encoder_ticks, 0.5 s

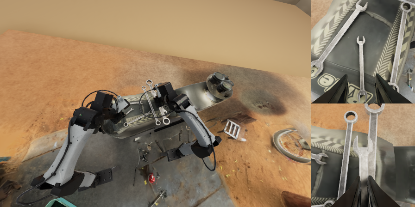R joints 24 90 105 -69 7 9, 360 -178 63, 58 12 -80, 20 -98 0, 13. L joints -33 99 115 -75 14 23, 313 56 52, 27 -47 -84, -87 -50 0, 40. Camera 58 -3 643, 41 -23 -88, -26 -96 13
2315,3070,3240,1264,2129,2154,13,1669,3179,3355,1190,2207,2306,40

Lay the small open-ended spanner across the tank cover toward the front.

2315,3070,3240,1264,2129,2154,0,1657,3156,3206,1322,2202,2288,39
